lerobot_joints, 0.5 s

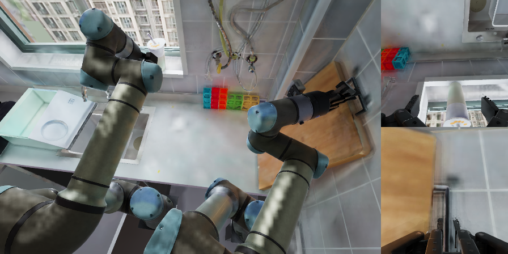R joints 61 -122 135 -187 -126 96, 323 -418 512, 43 -90 -8, 0 -9 100, 16. L joints 81 -110 100 -112 -87 -4, 484 281 458, 53 -3 -85, 6 100 0, 87. Camera -118 -33 983, 52 13 -85, 14 -99 -7
{"right_j1.pos": 61.3, "right_j2.pos": -121.7, "right_j3.pos": 134.7, "right_j4.pos": -187.4, "right_j5.pos": -126.1, "right_j6.pos": 96.3, "right_grip.pos": 18, "left_j1.pos": 80.8, "left_j2.pos": -110.0, "left_j3.pos": 99.7, "left_j4.pos": -111.9, "left_j5.pos": -87.3, "left_j6.pos": -4.5, "left_grip.pos": 100}

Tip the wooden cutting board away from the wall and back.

{"right_j1.pos": 60.5, "right_j2.pos": -121.1, "right_j3.pos": 134.4, "right_j4.pos": -187.6, "right_j5.pos": -125.3, "right_j6.pos": 96.1, "right_grip.pos": 19, "left_j1.pos": 80.8, "left_j2.pos": -110.0, "left_j3.pos": 99.7, "left_j4.pos": -111.9, "left_j5.pos": -87.3, "left_j6.pos": -4.5, "left_grip.pos": 100}
